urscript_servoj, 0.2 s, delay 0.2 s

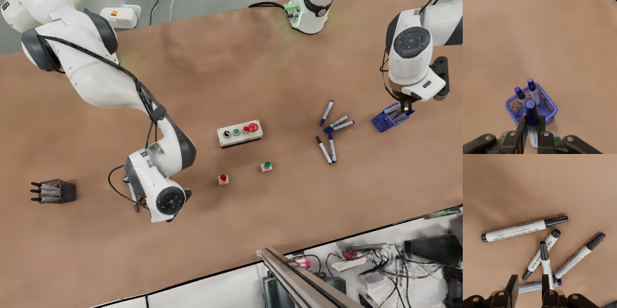R joints 30 60 -17 -53 0 85 -23, 634 -347 95, -32 -37 -87, 67 -74 6, 29. L joints -34 11 30 -121 39 131 -97, 592 597 209, 15 53 -83, 93 -36 -6, 15. Camera 827 -93 951, -26 7 -96, 24 97 0
servoj([0.5155, 1.0424, -0.2966, -0.9253, 0.0077, 1.4808, -0.4020]) # right
rq_move(170) # right
servoj([-0.5973, 0.1844, 0.5154, -2.1189, 0.6735, 2.2891, -1.6998]) # left
rq_move(211) # left

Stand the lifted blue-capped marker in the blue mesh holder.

servoj([0.4887, 1.0930, -0.2874, -0.8414, -0.0060, 1.4346, -0.4978]) # right
rq_move(168) # right
servoj([-0.5808, 0.1955, 0.5238, -2.1060, 0.6685, 2.3026, -1.6750]) # left
rq_move(254) # left
